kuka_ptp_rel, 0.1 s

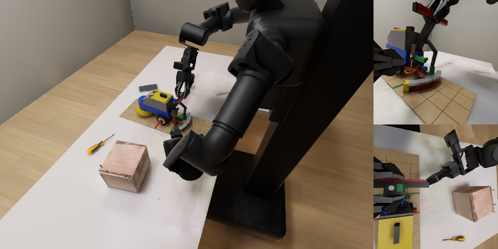R joints -64 -44 79 -126 -59 62 8, 328 -8 226, 6 51 -86, 99 -12 0, 33. L joints -35 58 -91 -88 -45 -17 32, 316 116 106, 40 -88 -26, -25 16 -95, 0. Camera 57 743 851, 21 -65 -73, -95 -31 0

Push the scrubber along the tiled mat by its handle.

R: PTP_REL {A1 -0.61, A2 0.29, A3 0.32, A4 1.29, A5 0.86, A6 -0.60, A7 1.44}
R: GRIP(0.0)
